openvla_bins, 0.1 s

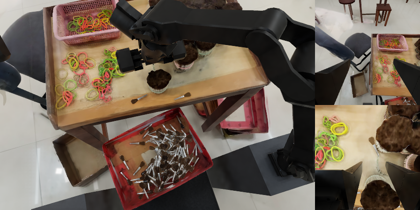R -24 -133 611, -10 5 99, 96 -26 11, 46. L -341 -105 347, -21 -46 86, 96 -27 10, 85. Camera 577, 0 -35 -94

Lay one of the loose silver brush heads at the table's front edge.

128 128 129 128 128 128 135 128 128 128 128 128 128 254
